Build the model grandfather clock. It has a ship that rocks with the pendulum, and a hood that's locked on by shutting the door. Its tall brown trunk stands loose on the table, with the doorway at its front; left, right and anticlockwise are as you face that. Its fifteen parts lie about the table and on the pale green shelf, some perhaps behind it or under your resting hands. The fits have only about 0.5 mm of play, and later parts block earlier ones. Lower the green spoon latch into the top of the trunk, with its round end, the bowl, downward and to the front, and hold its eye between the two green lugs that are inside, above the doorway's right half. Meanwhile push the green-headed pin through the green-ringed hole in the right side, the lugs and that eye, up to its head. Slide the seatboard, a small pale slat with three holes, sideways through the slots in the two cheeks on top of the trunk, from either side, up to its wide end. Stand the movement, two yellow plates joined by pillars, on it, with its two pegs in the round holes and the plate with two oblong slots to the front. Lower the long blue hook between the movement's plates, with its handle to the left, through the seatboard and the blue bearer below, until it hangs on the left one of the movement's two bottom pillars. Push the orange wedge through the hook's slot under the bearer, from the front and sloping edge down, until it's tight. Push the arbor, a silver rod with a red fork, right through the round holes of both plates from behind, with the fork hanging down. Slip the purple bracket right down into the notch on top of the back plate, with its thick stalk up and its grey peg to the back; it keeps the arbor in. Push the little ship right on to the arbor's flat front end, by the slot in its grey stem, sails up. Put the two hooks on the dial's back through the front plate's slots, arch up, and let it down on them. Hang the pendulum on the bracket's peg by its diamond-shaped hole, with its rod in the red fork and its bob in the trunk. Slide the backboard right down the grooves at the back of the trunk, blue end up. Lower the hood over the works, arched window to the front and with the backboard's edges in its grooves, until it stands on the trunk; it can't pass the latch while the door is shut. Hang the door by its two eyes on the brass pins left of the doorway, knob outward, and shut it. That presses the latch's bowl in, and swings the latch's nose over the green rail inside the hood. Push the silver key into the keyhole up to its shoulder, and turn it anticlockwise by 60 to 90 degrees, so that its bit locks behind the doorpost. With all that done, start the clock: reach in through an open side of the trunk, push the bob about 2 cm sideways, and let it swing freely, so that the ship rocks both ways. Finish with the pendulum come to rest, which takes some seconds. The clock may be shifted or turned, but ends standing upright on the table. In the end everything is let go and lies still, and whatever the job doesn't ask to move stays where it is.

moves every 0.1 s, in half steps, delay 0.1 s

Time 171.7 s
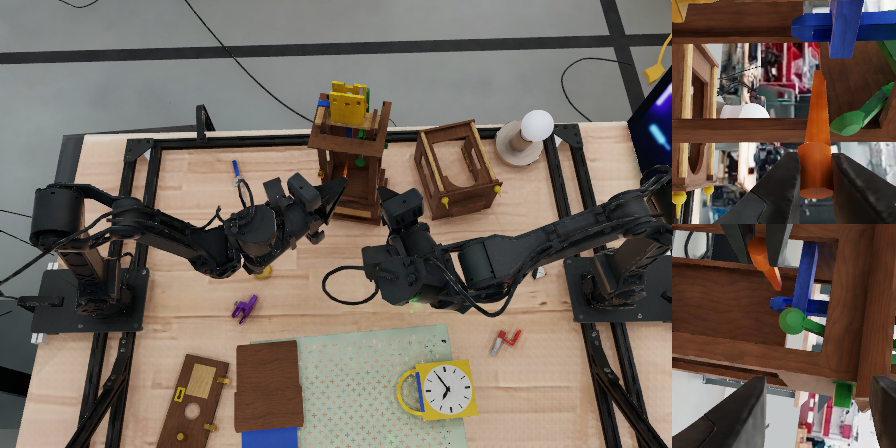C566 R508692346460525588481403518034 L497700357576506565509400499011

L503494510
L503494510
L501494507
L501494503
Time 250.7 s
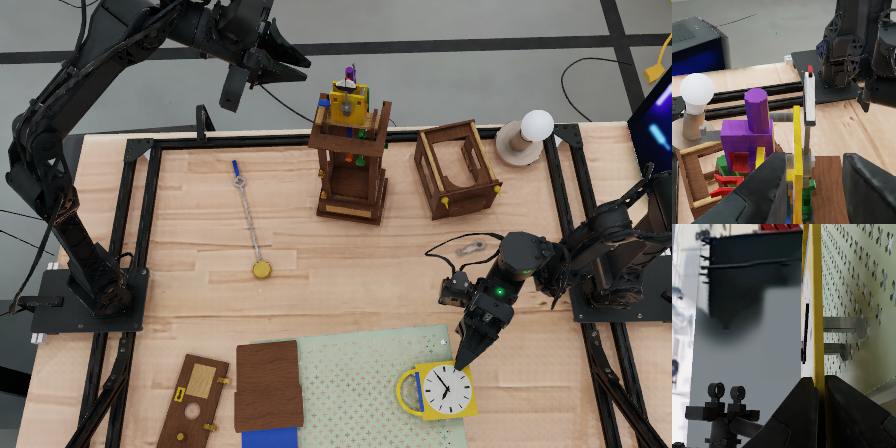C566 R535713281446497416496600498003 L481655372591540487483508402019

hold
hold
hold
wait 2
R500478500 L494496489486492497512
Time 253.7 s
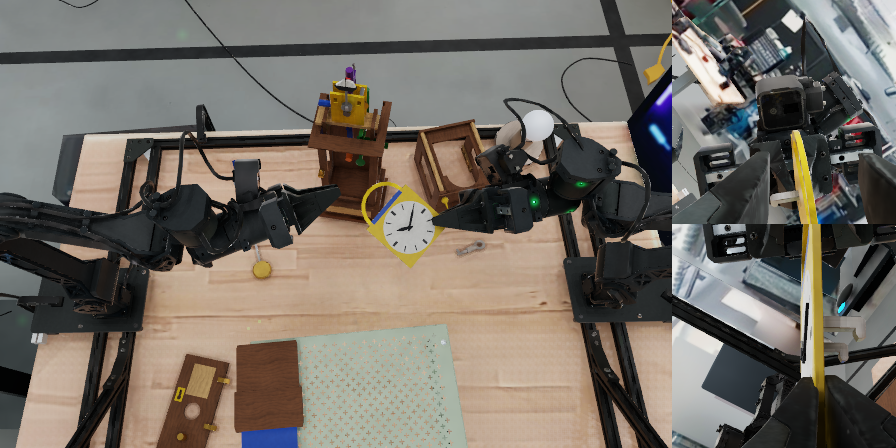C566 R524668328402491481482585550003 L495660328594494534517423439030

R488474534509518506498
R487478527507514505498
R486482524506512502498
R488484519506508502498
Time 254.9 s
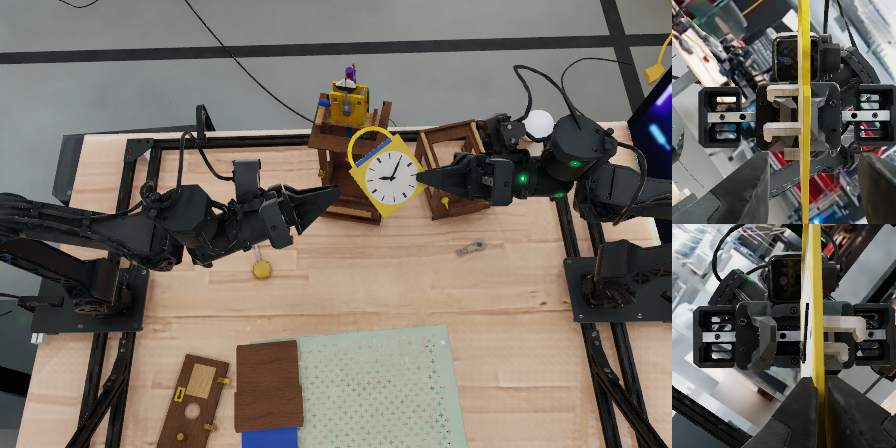C566 R519661338401488495487579559003 L495660328594494534518423439030

R498498504
hold
hold
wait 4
L514496503500500500484
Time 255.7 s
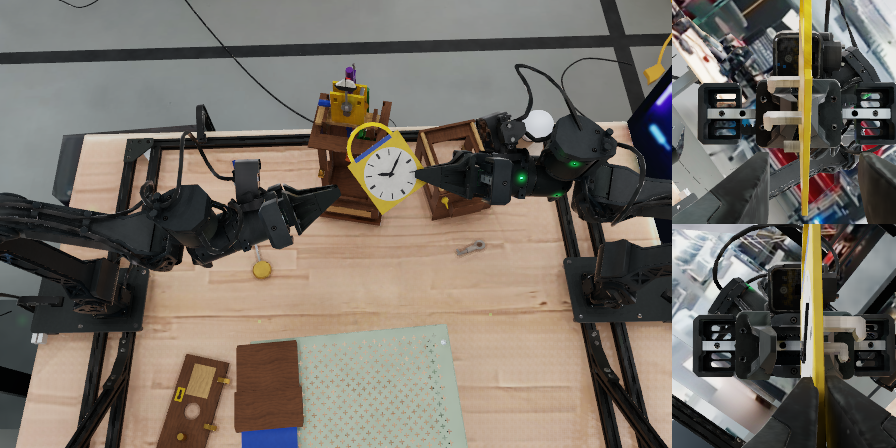C566 R518661338401487496487579560003 L495660328594494534518423439030

L526496511498500499484
L520494508499500497490
L519496508
L521496506
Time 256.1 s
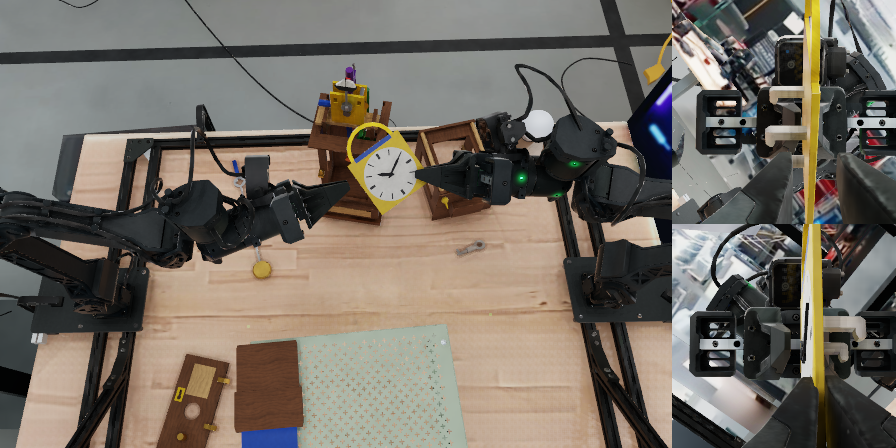C566 R518661338401487496487579560003 L499660329593494535517422440015

L523496507
L517496507
L513498505
L512496503
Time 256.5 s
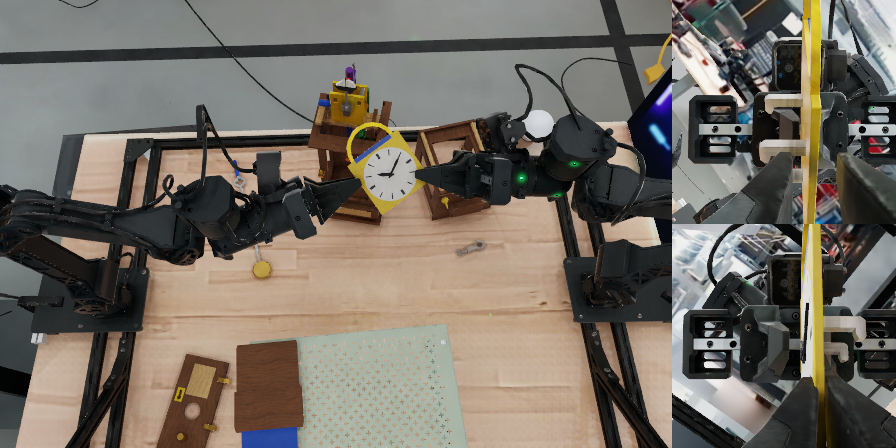C566 R518661338401487496487579560003 L502659331593494535517422439015

L510498502
L509496504
L509498504
L509498504
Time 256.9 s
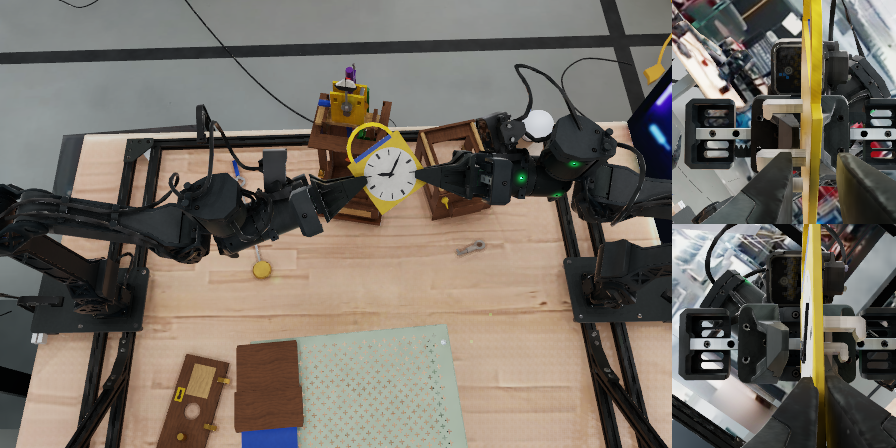C566 R518661338401487496487579560003 L504659331593494535517422439015

L506500500500502500486
L502498501500502500486
L502498501500500500495
hold
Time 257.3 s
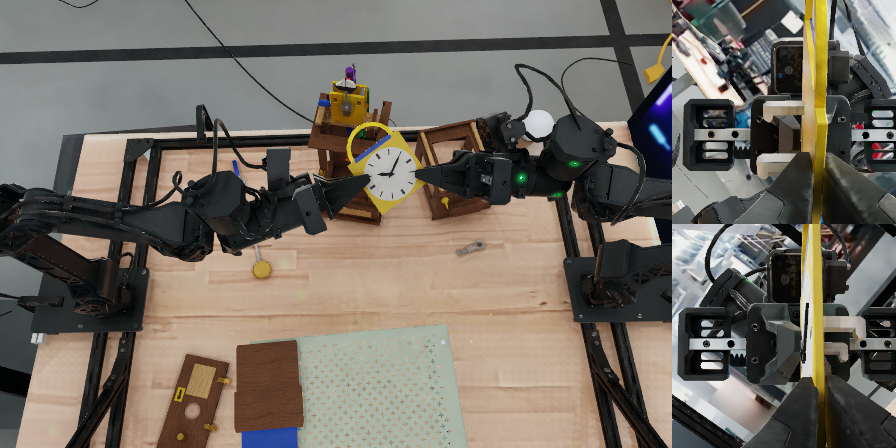C566 R518661339401487496487579560003 L505659332594494534517422439003

hold
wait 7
R500500500501500498514
R500500500501500498512
R498502499500500500509
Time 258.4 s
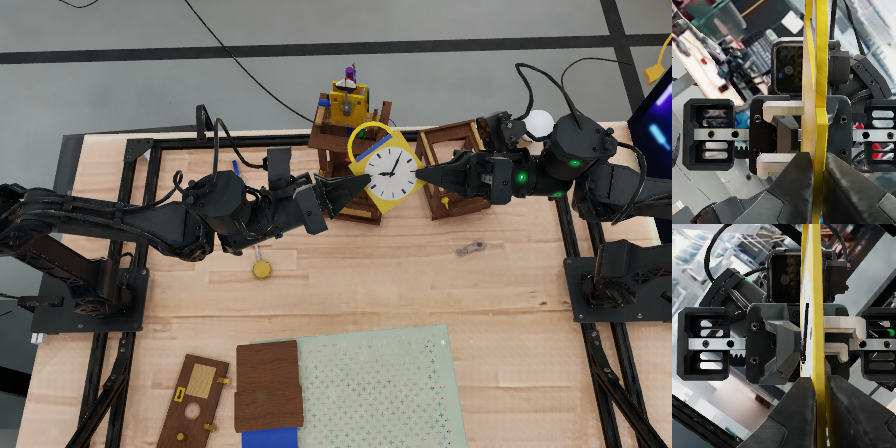C566 R518661338401488496488579561013 L505659332594494535517422439003

hold
hold
hold
hold
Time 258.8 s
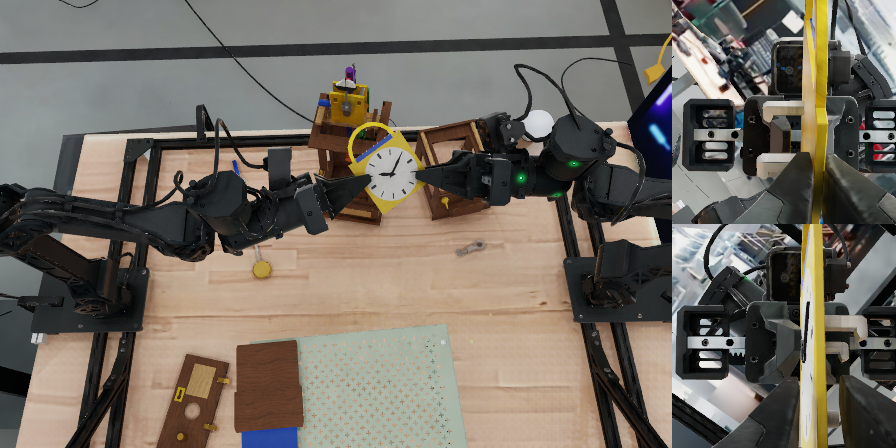C566 R518661338401487496488579561014 L505659332594494535517422439003

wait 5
R523500501 L493502512513506505498
R545506501 L487502521525512512498
R545512512489496491500 L485504526533516515498
R534514522478494485500 L486504524533516515498
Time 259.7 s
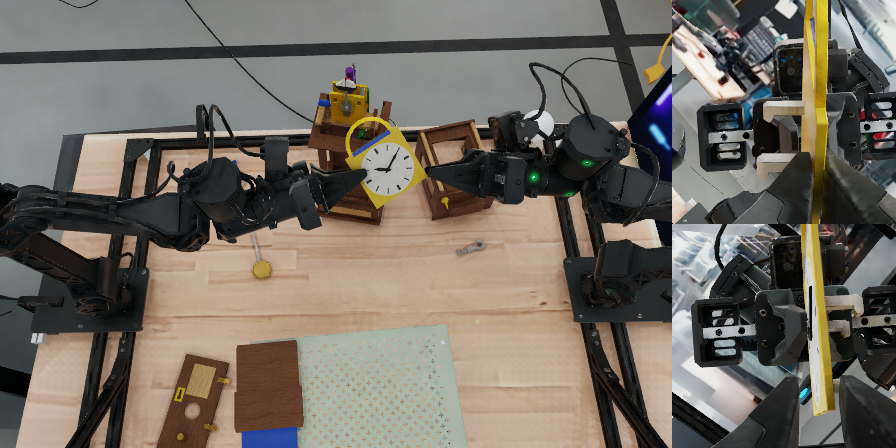C566 R524661339401488496488579560014 L503660334596495529517430431003

R511510531471492482500 L486504524531516515498
R495506535467492480500 L485506522531518515498
R486506535465492479500 L484504524532516513498
R485506537465492479500 L484504524533516514498
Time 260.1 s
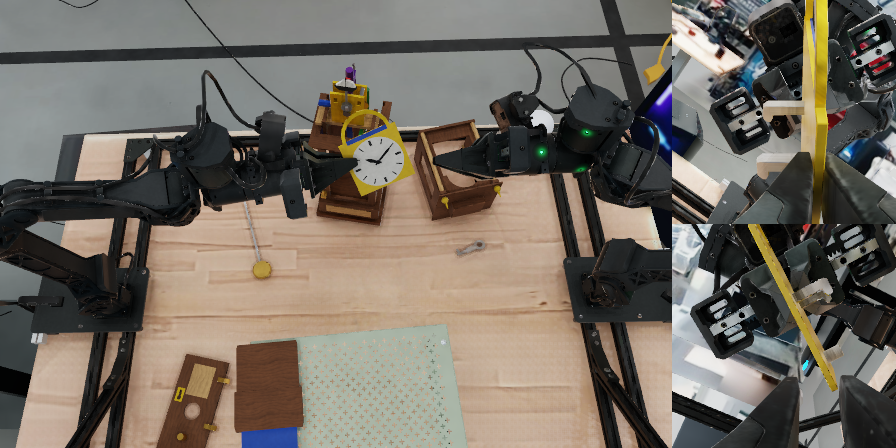C566 R525663346400501493498592539014 L499662340599501515514450414003

R485506537465492479500 L484504524533516514498
R486506535465492479500 L482502523533518515498
R488506536465492479500 L483504526531516515498
R488506536465494479500 L482504523531516515498
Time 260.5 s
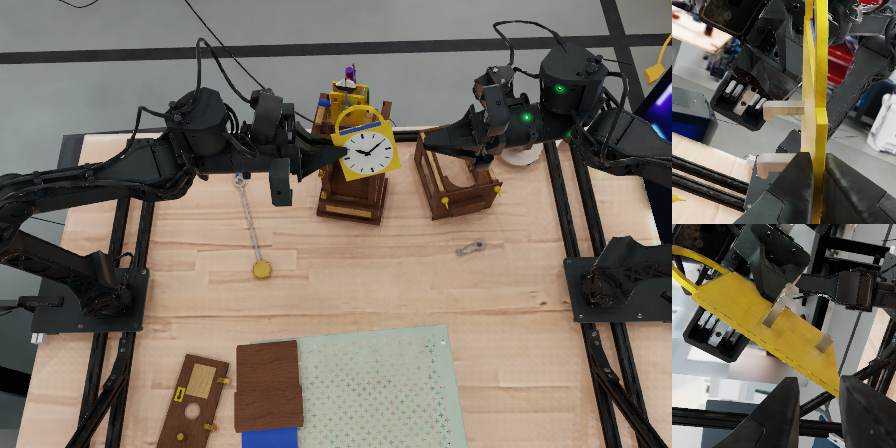C566 R522665354402512486510598515014 L495664345600509504506471405003

R487506538464494481500 L481506525532518513498
R488504536464492481500 L481506525533518514498
R487506538463492481500 L481506525533518514498
R489506539463492479500 L481504525532518513498
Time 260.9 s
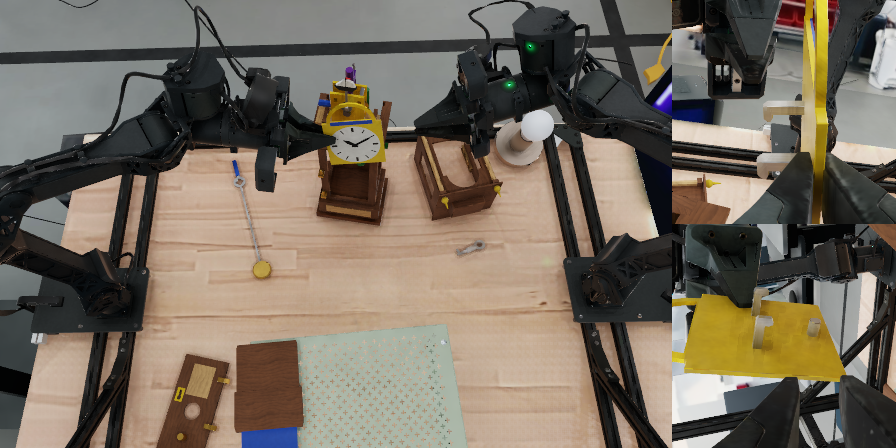C566 R520666361405521478523597492014 L490665351598518495496493400003

R489506539465492479500 L482506529532518513498
R489504532466494482500 L483504532528516511498
R494504519479496489500 L489504521519510508498
R497502507491498496500 L497504518507504503498
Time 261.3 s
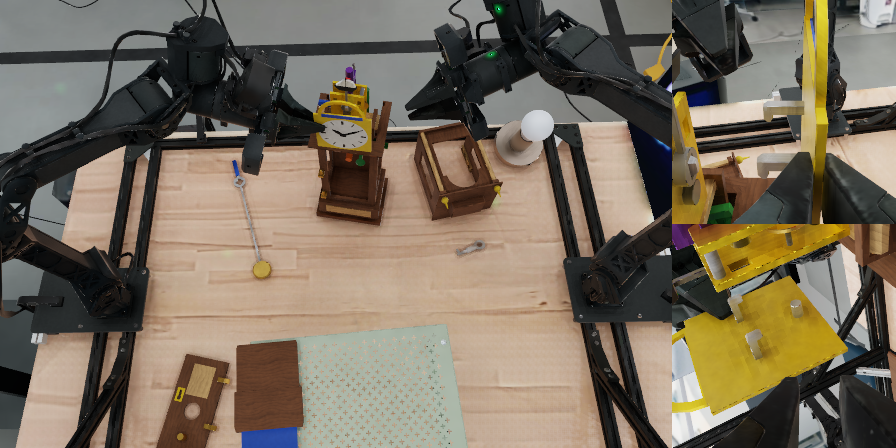C566 R518667368409526469535589472014 L486666357596527489486511402003

L504506517
L503506519
L502504516
L502502512502502501498
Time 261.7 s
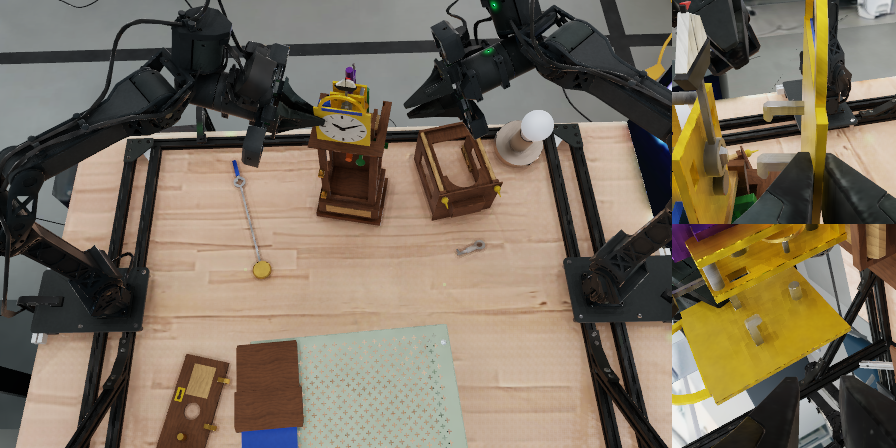C566 R518667368409526469535589471014 L487667360596527488485510402003

L503504510
L503506510
L500504511
L501502509
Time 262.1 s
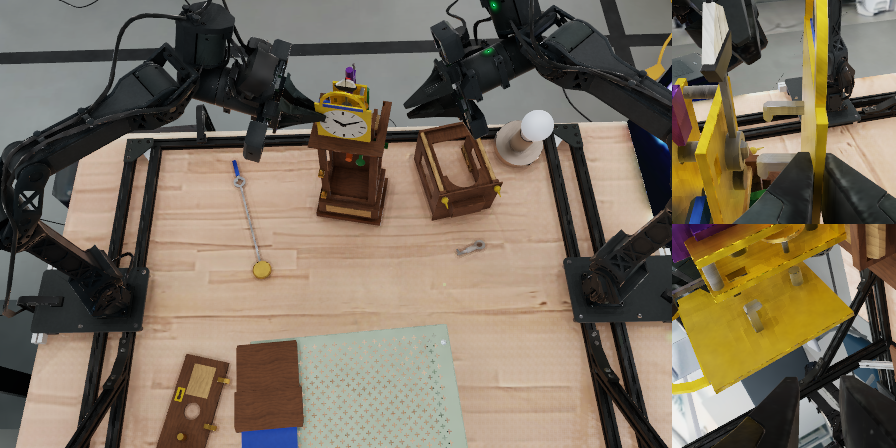C566 R518667368409526469535589471014 L487668362595528488484511402003

L501500507
L501502503
hold
hold
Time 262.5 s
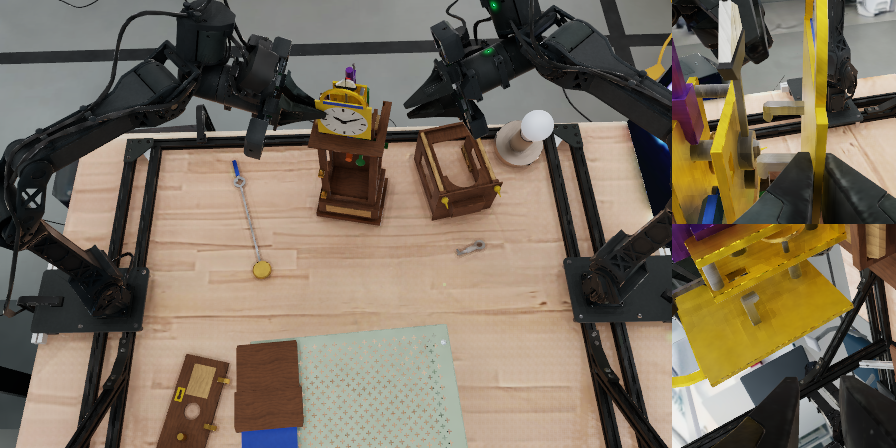C566 R518667368409526469535589471014 L487668363595527488484511402003

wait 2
L499498502
hold
L500496504
L501498507
L503498510
L503498510
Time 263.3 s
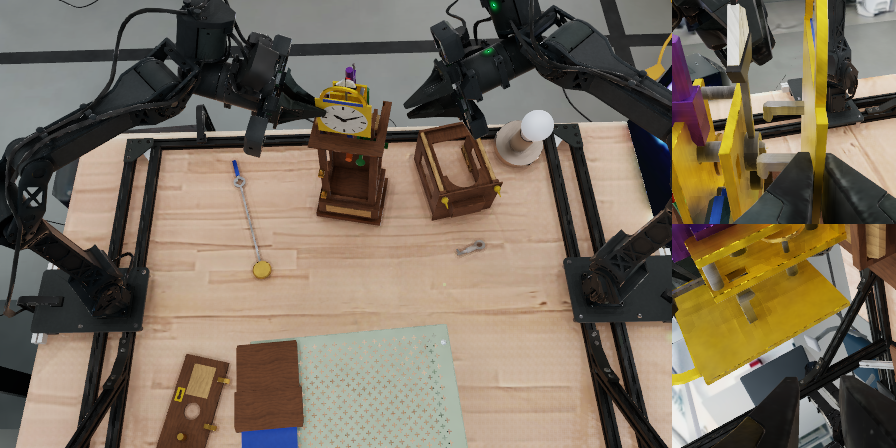C566 R518667368409526469535589471014 L487668364595527488484511402003

L501500507
L503500503
L501504503
L498504504
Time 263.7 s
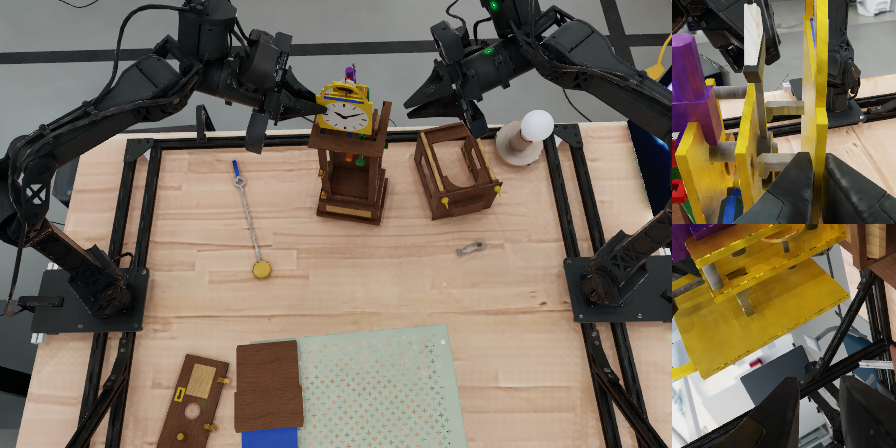C566 R518667368409526469535589471014 L487668365595527488484511402003

L498502504
L499498502
L501496503
L502496501
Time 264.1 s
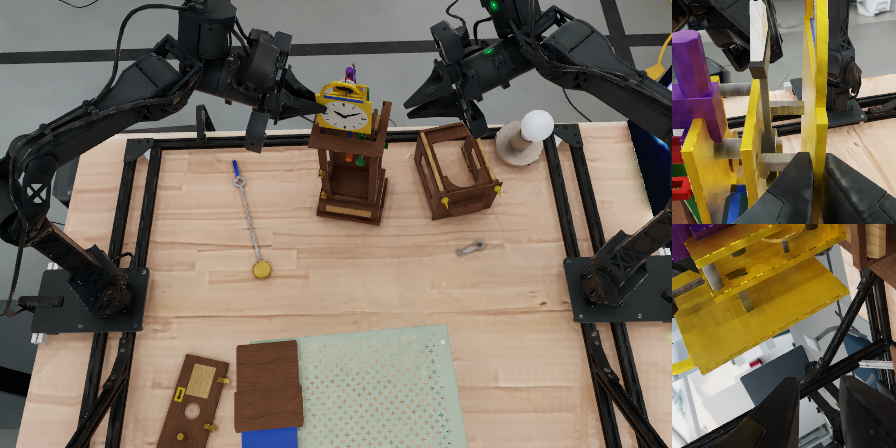C566 R518667368409526469535589471014 L487667366595527488484511402003

L504500502
L504502502
L501504503
L498502504
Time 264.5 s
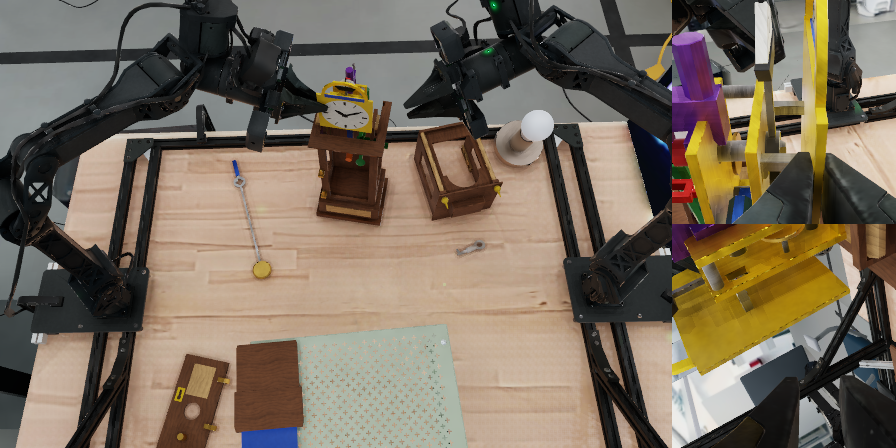C566 R518667368409526469535589471014 L488668366595527488484511402003

hold
L501500503
hold
hold
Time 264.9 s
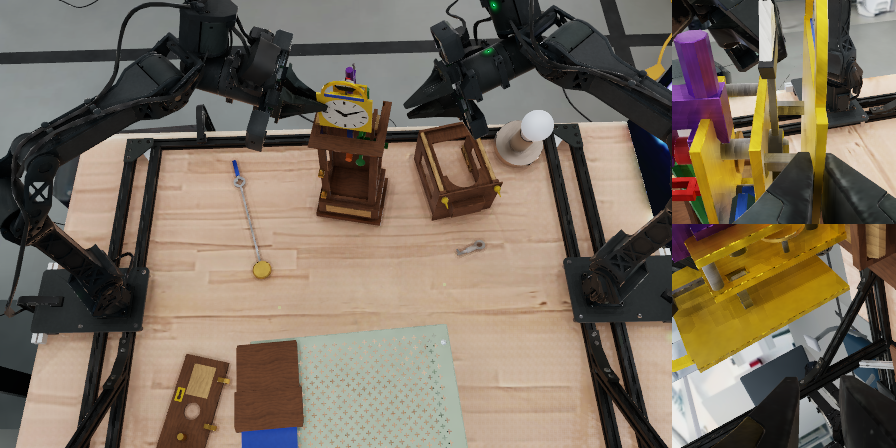C566 R518667368409526469535589471014 L487668366595527488484511402003

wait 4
L500502500
L499504502
L501504503
L500502504
L501500507497500501498
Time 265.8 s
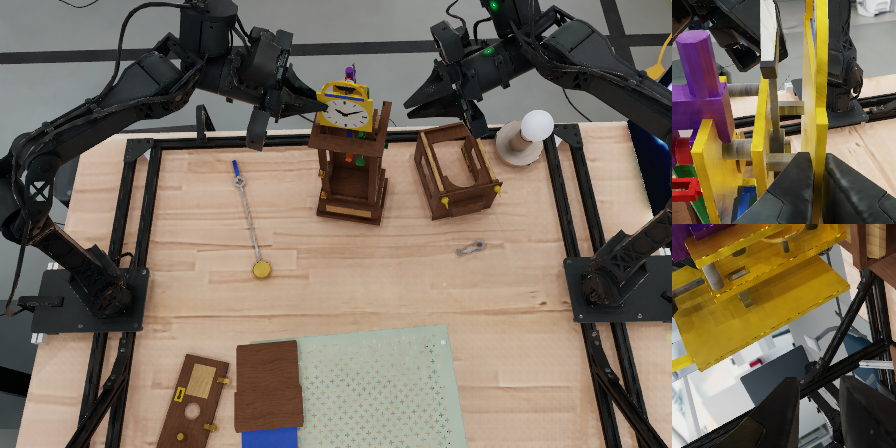C566 R518667368409526469535589471014 L488668367595527487484511402003

L501500507493500501498
L500500504
L500502504
hold
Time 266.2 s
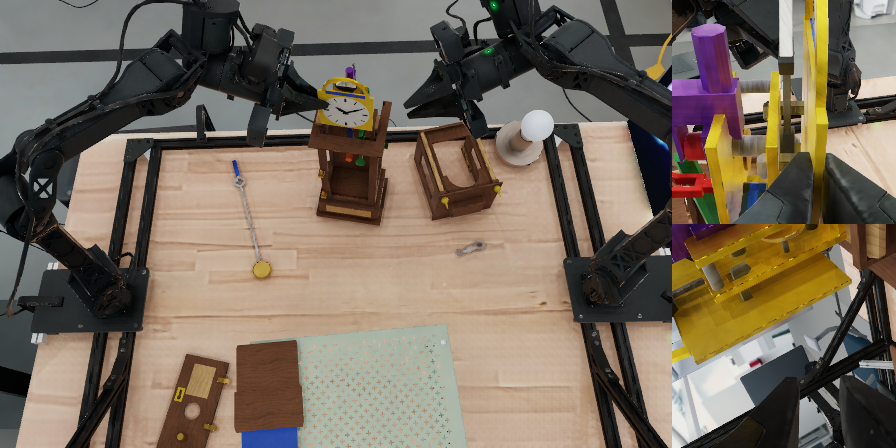C566 R518667368409526469535589471014 L488668368595528487484508402003

L499502502
L498504499
L501506498
hold
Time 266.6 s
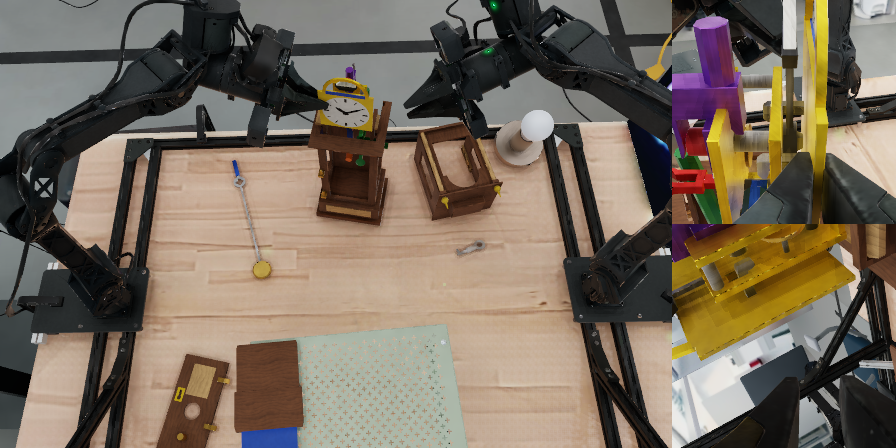C566 R518667368409526469535589471014 L488668368595527487484508402003

hold
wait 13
L500498500500500500514
L500500500500500500509
L500498500500500500506
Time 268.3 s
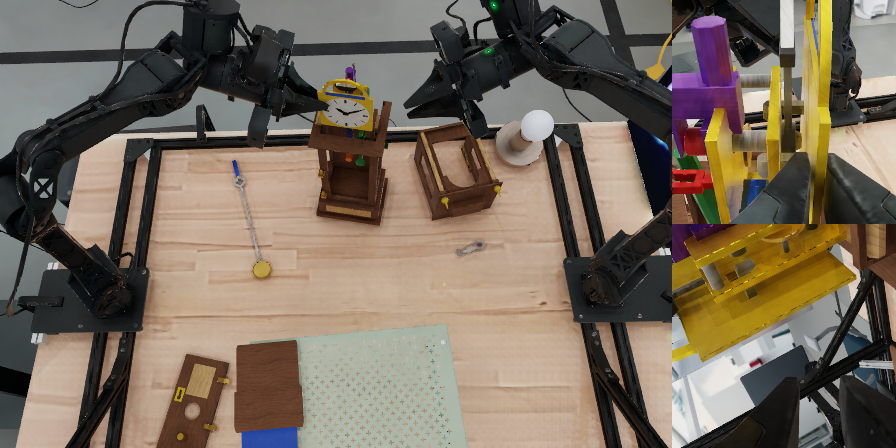C566 R518667368409526469535589471014 L488669368595528487484508402012

hold
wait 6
L479496504
L458490509
L439492508503502503500
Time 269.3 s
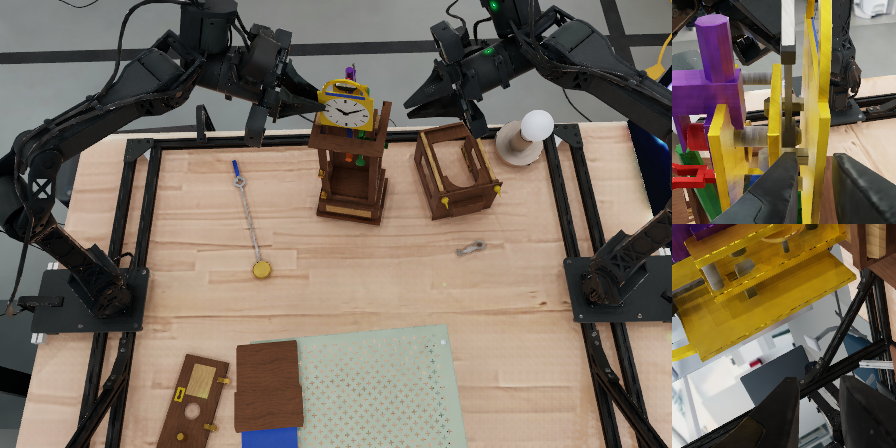C566 R518667368409526469535589471014 L484668369595528487484508402012

L429498499504506506500
L447500498504504506500
L477520476509510510523
L497540454513516516523
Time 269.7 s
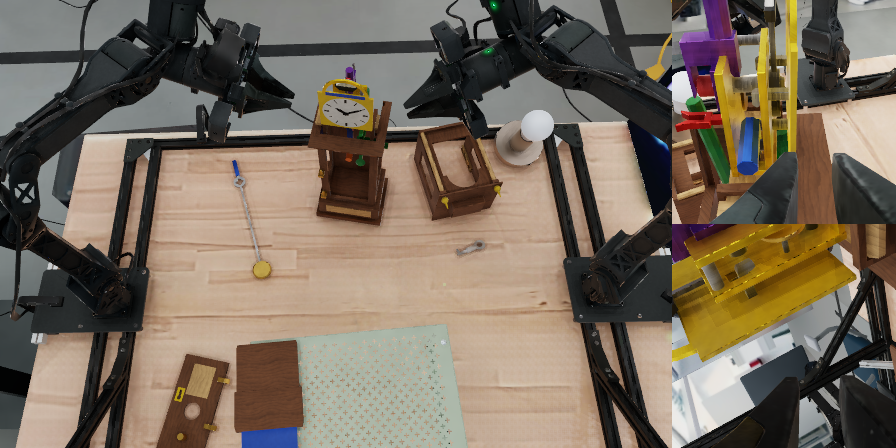C566 R518667368409526469535589471014 L474668368594532485481510402016

L500538457513514516514
L496542466513514516500
L492554467514518519500
L493548474511516515500
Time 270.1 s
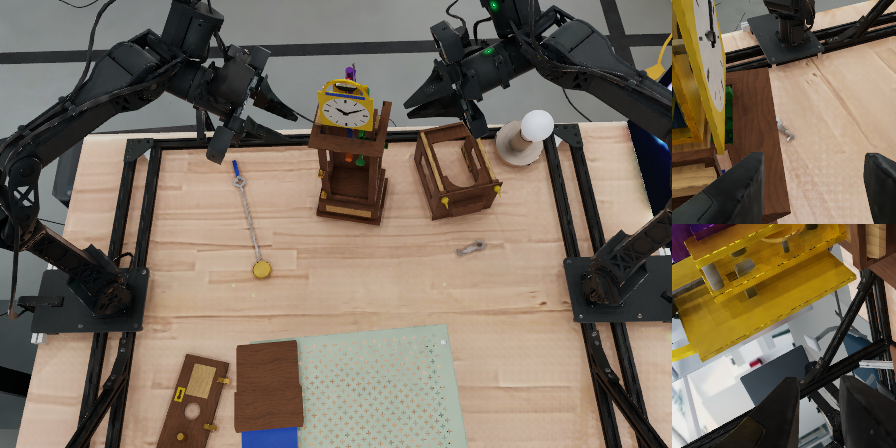C566 R518667368409526469535589471014 L472678359586546477466516407034

L490548477509516515500
L486558477510518517500
L485554479511516515500
L483554482509516515500
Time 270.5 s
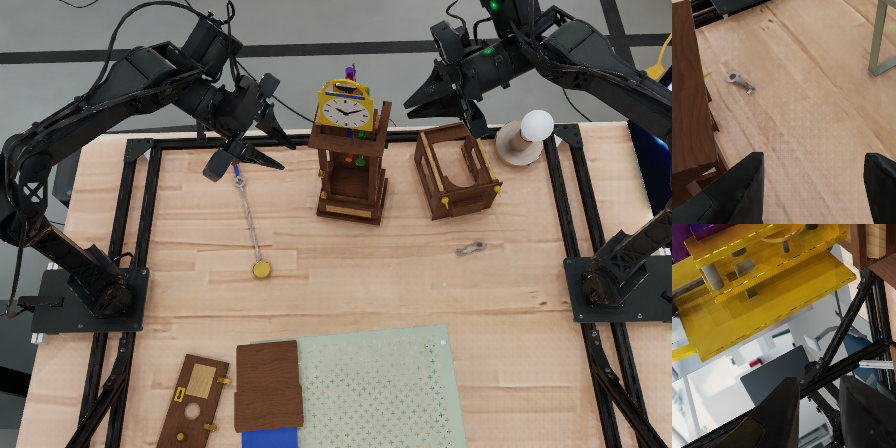C566 R518667368409526469535589471014 L469688355577556470453518413034

L479562483510520517500
L480554485509518515500
L482554486510518513500
L479562489512520513500
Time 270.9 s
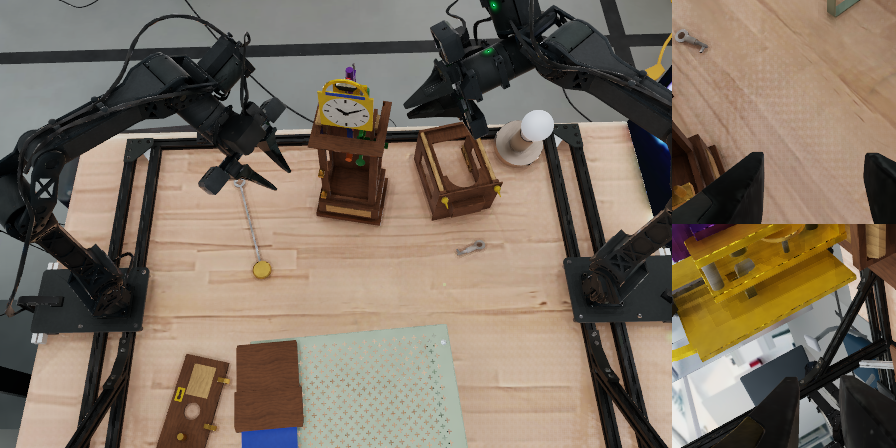C566 R518667368409526469535589471014 L465698352567565465442517420034

L480554490510518513500
L481554494512518513500
L477564497514520514500
L479558498513520512500
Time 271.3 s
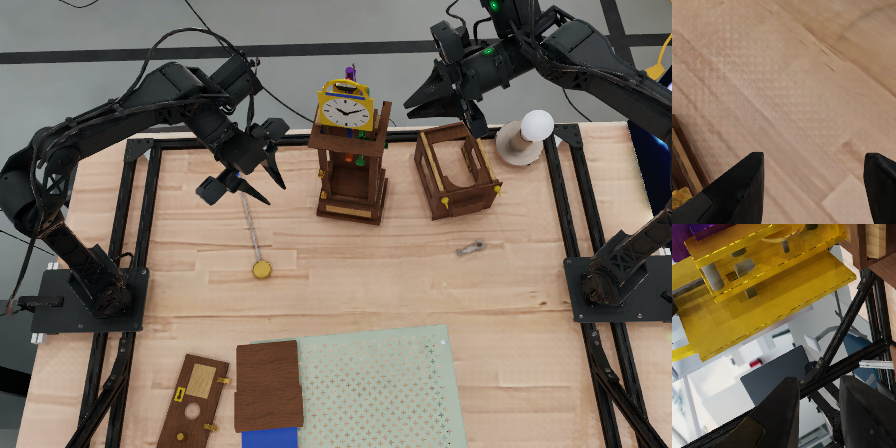C566 R518667368409526469535589471014 L460710352555574462429518431034

L479558498513518512500
L476564501514520512500
L478560502513518512500
L476558501511518511500
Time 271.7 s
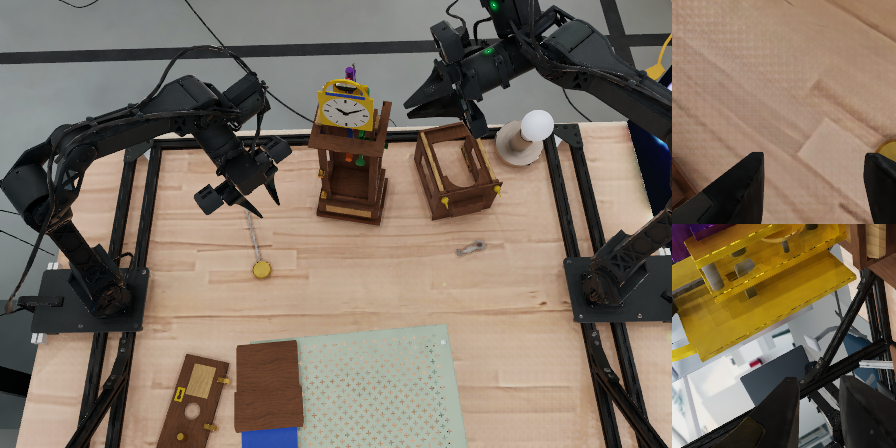C566 R518667368409526469535589471014 L455721352544582462419517444034

L474564500513520512500
L477556499511520511500
L477556499511520511500
L477556499510520513500
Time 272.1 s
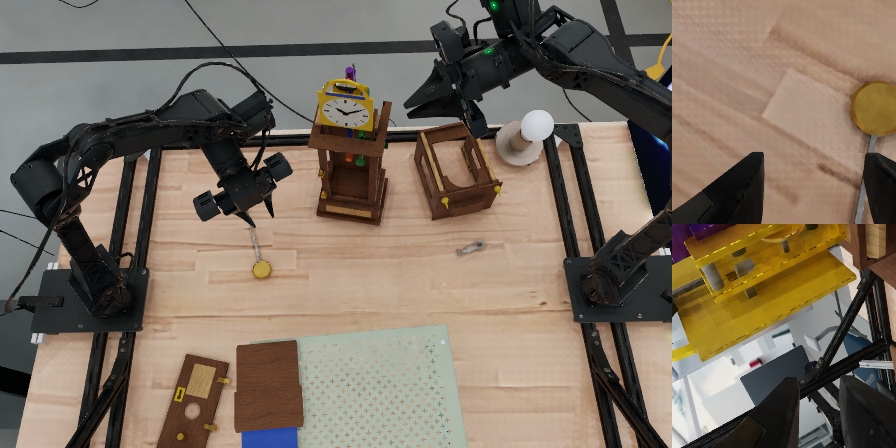C566 R518667368409526469535589471014 L450732353533587463412514455034

L477554499511518511500
L487530499507510505500
L487526499504508506500
L487526499504510506500
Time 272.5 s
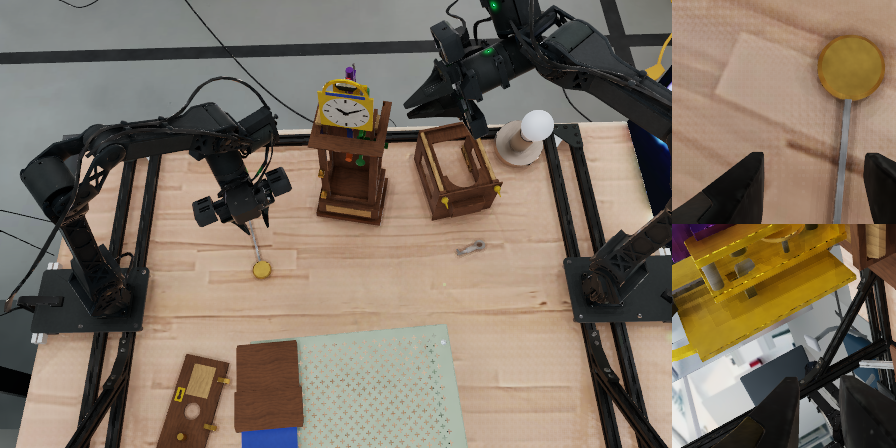C566 R518667368409526469535589471014 L447739353525590465407512465034

L486526498504510506500
L490520498505508504500
L492518499503506503500
L494514500503506503500
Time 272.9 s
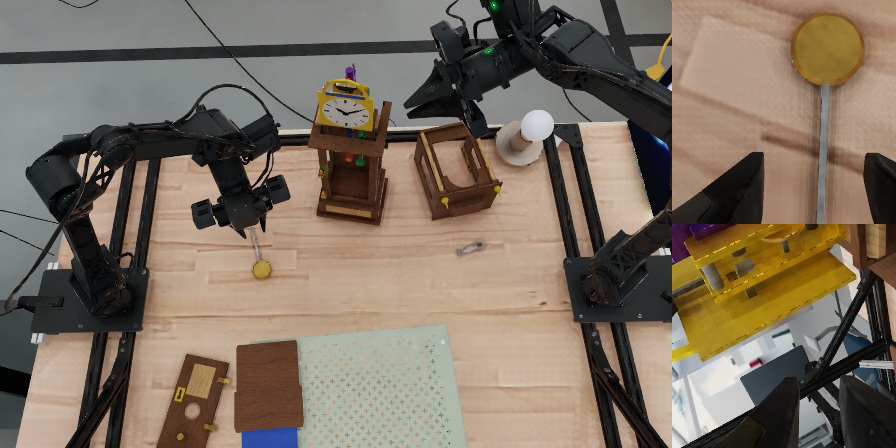C566 R518667368409526469535589471014 L445743353520592466405509470034

L494512500
L494510500502504501500
L494510500501504503500
L496510500
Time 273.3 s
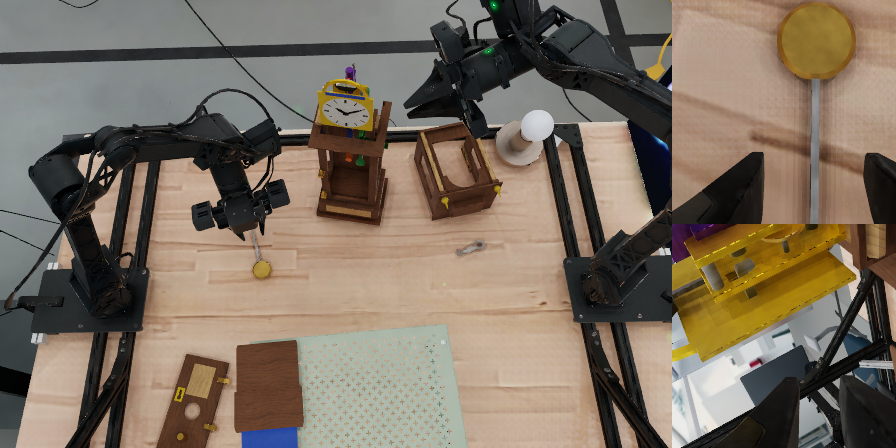C566 R518667368409526469535589471014 L444746353517593466404508474034

L496510498501504503500
L496506498
hold
hold
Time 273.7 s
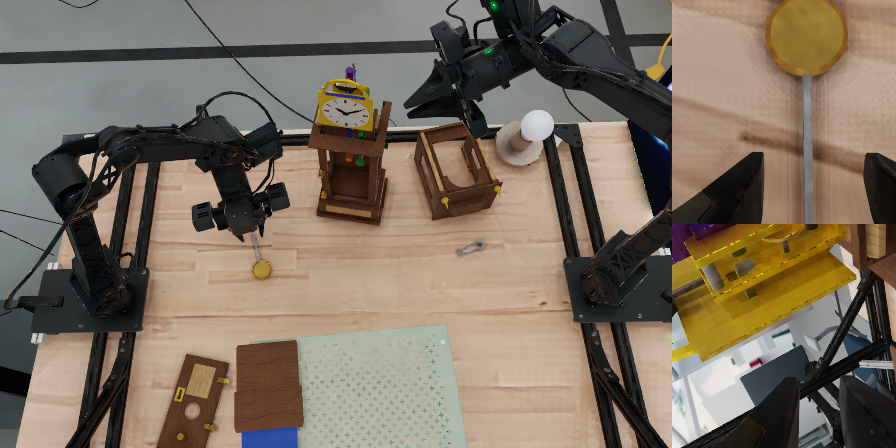C566 R518667368409526469535589471014 L443747353515593467403507476034

hold
hold
L503516493500498500485
L505530489501498498485
L504524491501500498490
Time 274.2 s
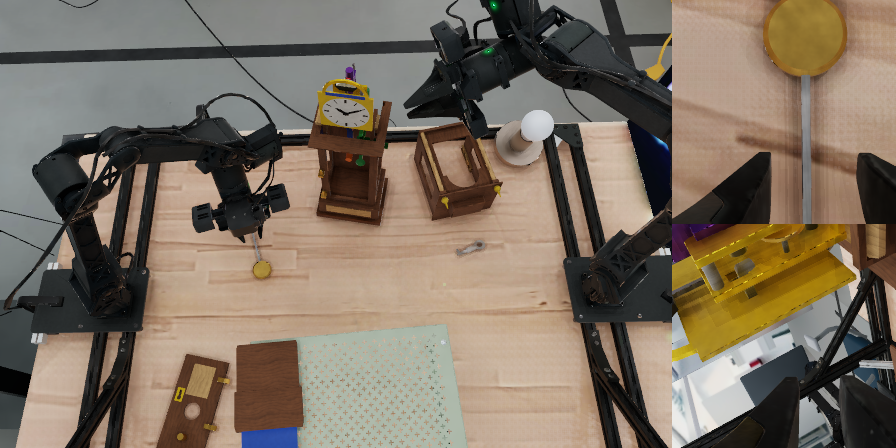C566 R518667368409526469535589471014 L444750352516593467403508475021

L503518493
L501518492
L502520490
L502512494
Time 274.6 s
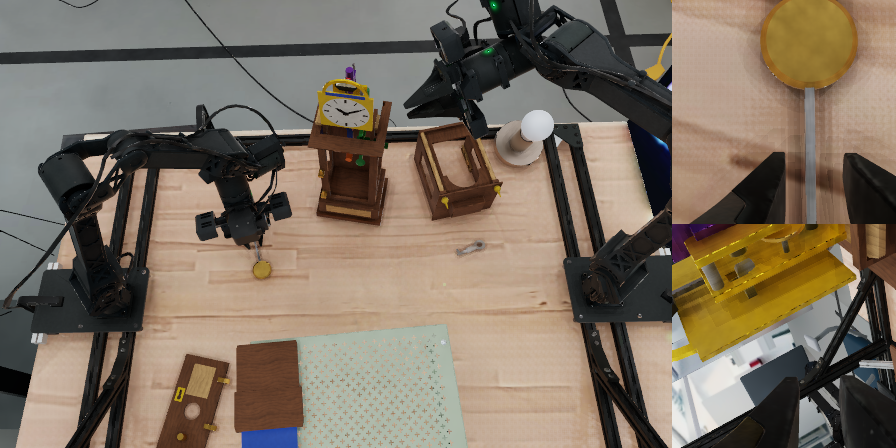C566 R518667368409526469535589471014 L444753350516593467403508476019

L502510496
L502510496
L502510496
L502508496
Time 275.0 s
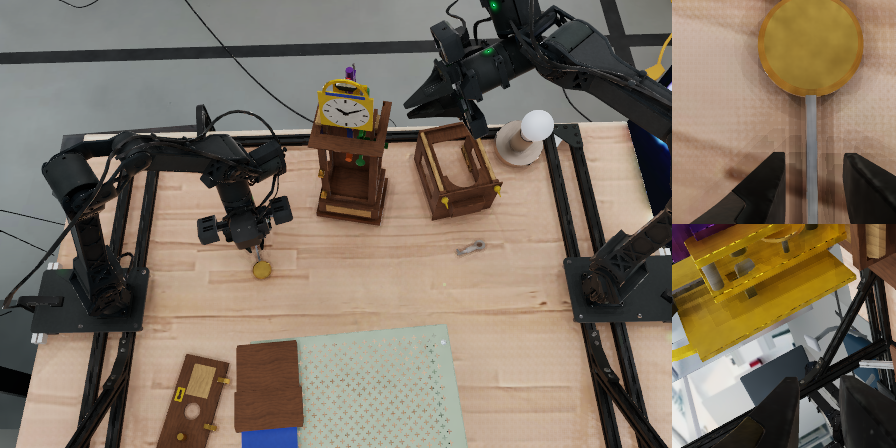C566 R518667368409526469535589471014 L444755350516593467403508476019

L502508496
L502508496
L501506498
L501504498500500500481
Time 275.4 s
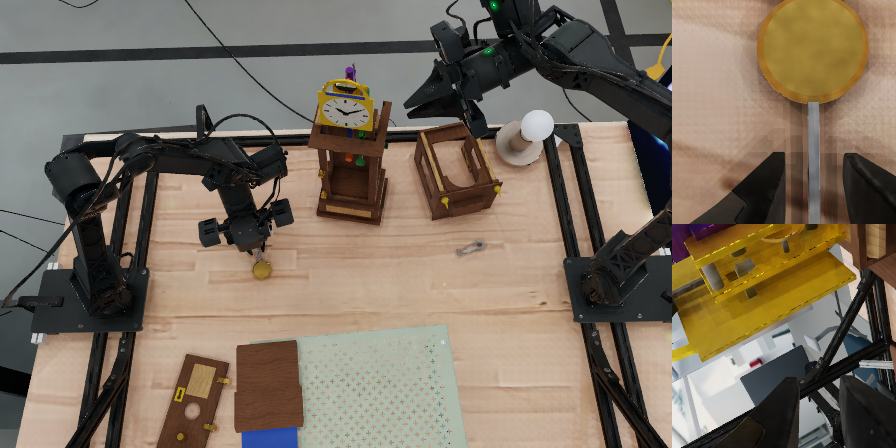C566 R518667368409526469535589471014 L444757349516593467403508476019

L502500501500500500481
L500500500500498500492
hold
hold
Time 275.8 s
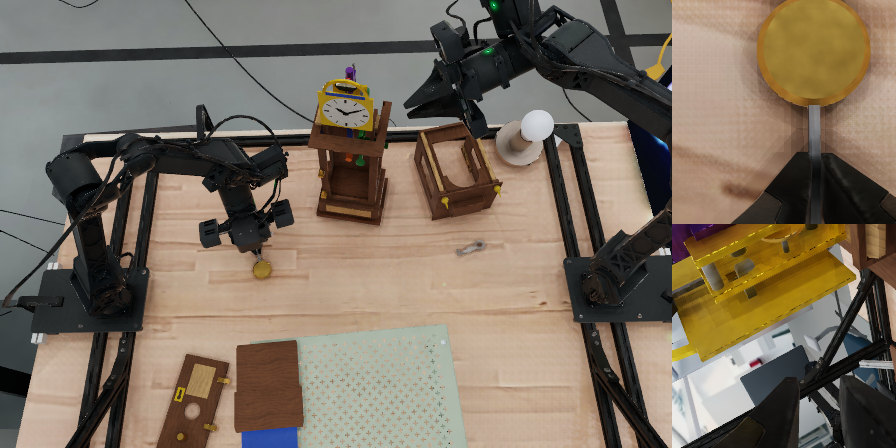C566 R518667368409526469535589471014 L444757349516593467403508475004

hold
hold
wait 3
R493502491515504500517 L500478500
R484504481532506502517 L500456500
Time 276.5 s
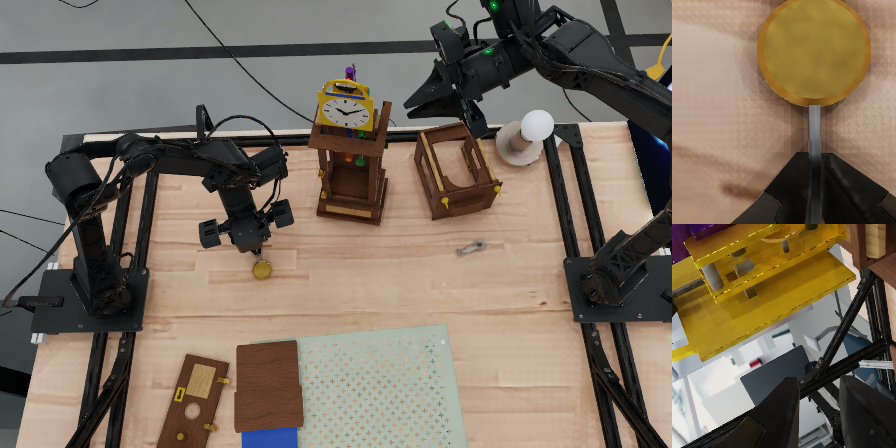C566 R518667367409527469535590473020 L445756349516593468404508475004

R483502478536508502510 L508440486507506499498
R486502481533508503500 L514438471515510500498
R491500485523506501500 L513452473513510499498
R489500485525508502500 L516464472520512499498
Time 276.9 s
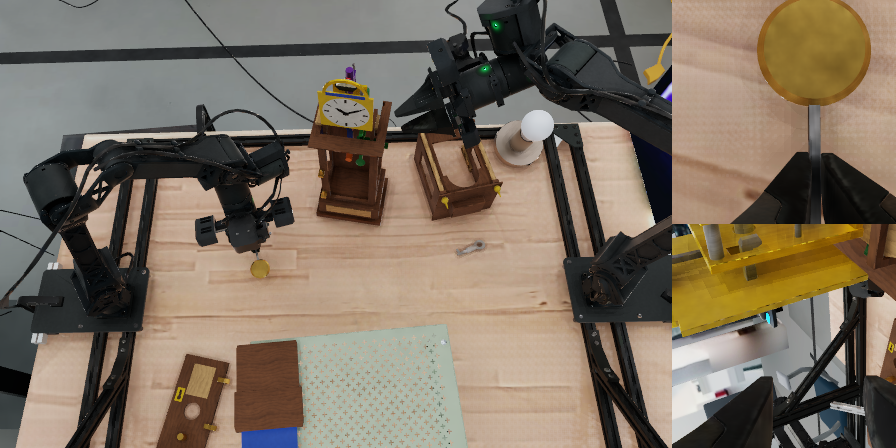C566 R514668363407532481534594493030 L446745345515595473402510480004

R485500483533508505500 L522470466529516499498
R482500480537510504500 L530468463537518500498
R484498481537510504500 L533470472538518498498
R485498479538510502500 L533468477536518495498
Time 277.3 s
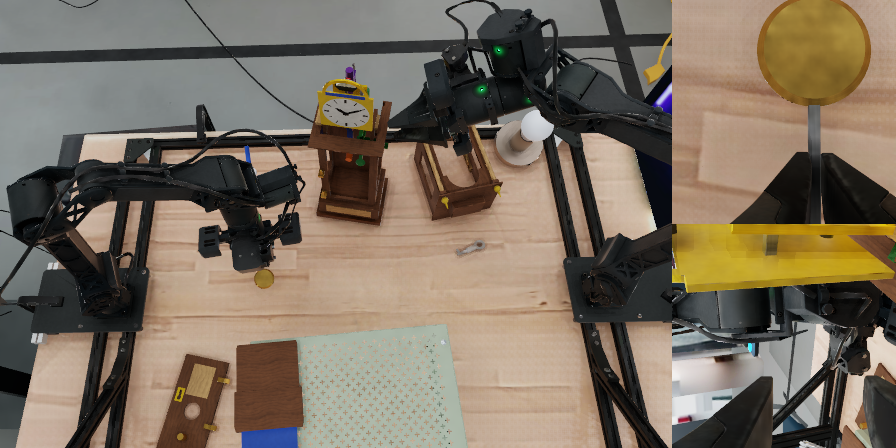C566 R511668359406533493532594513030 L452738339513599493401512495004

R485498479538510502500 L533466477535518495498
R484498481537510504500 L534460475535518495498
R486496481536510506500 L536456476537516493498
R486496481537508504500 L535452473536516491498
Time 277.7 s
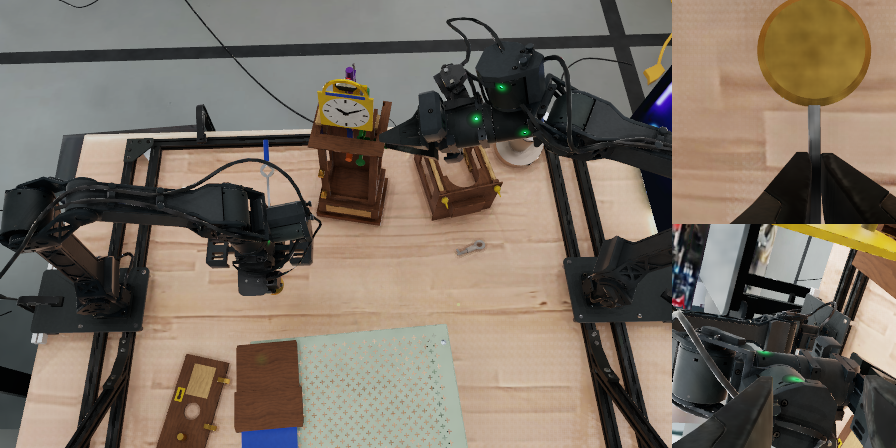C566 R508667355405530507531588536030 L459731335517597515402515512004

R486496481537510504500 L533448472534516490498
R484496481537510504500 L532446474534518490498
R485494479537510504500 L533446477536518491498
R487496480537510504500 L535454482535518493497
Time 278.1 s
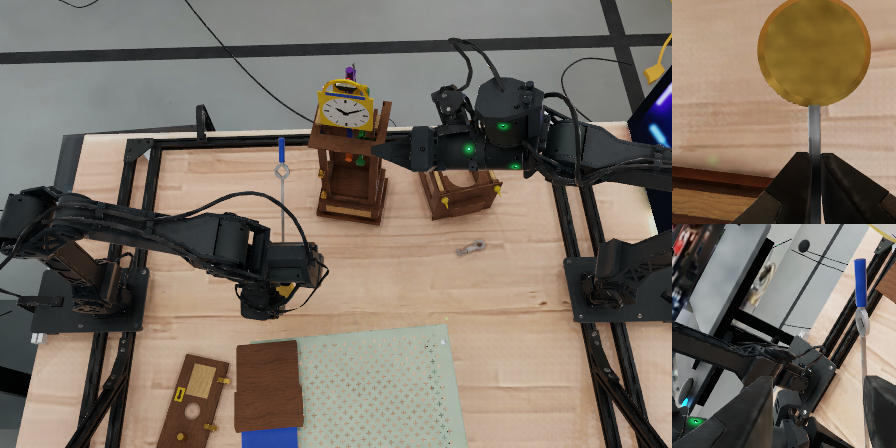C566 R505666350405524519531577556030 L466720330526590535405516528004

R487494478537510504500 L540456486535518493497
R487496478537510504500 L547462495534518496497
R489494480535510503500 L547470502533516498497
R493498486523508503500 L531482504522510500497
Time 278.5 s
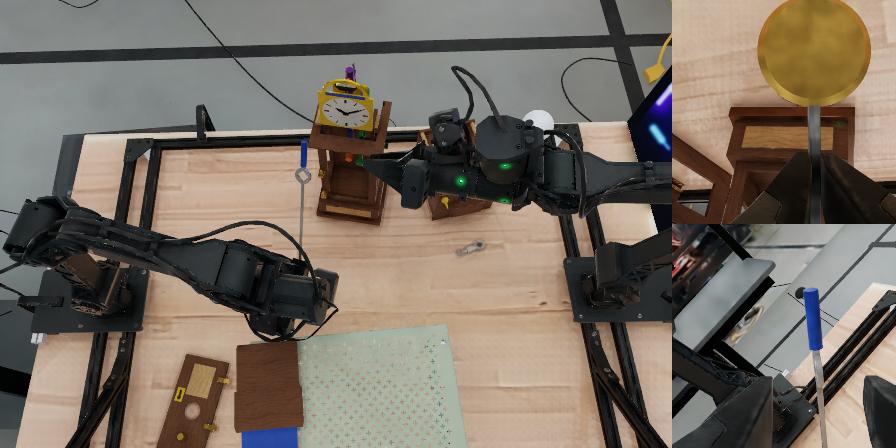C566 R502665346406515530532561573030 L475712329533579551410510543004

R496498490516506502500 L523486501519508501497
R494500489516506502500 L526486500518508499497
R494498489517506500500 L525486502517508500497
R495500491515504500500 L522488500515506500497
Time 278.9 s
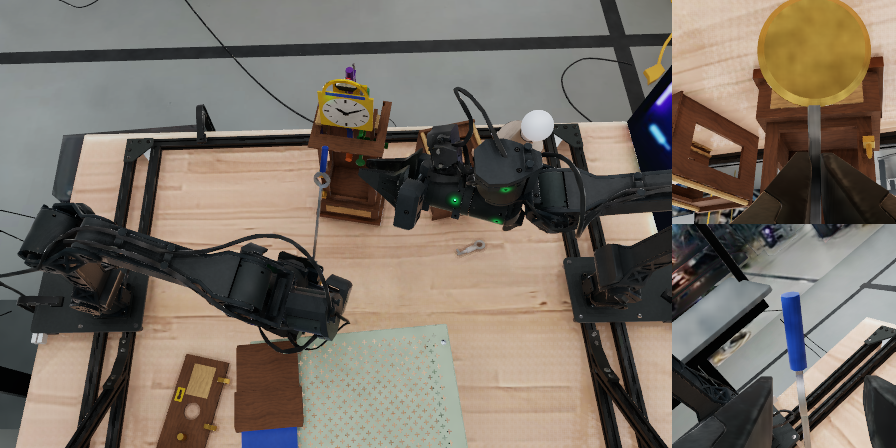C566 R501665343407509535534552578030 L480709329536573558413505549004

R496498494511502500500 L515490500511504500497
R496498494512504503500 L506496500506502500497
R497500492513504501500 L503498499
R497500492513504501500
